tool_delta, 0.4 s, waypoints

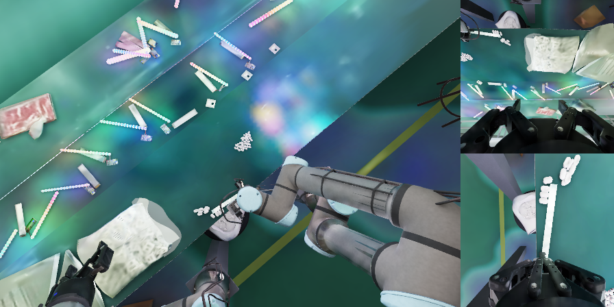R 71 1042 -49, 4 100 3, -63 0 78, 0. L -359 623 -187, -31 87 37, -78 -1 -62, 88. Camera 1059, 0 99 12, 100 0 0

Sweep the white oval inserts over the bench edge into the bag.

R498505493500503507540
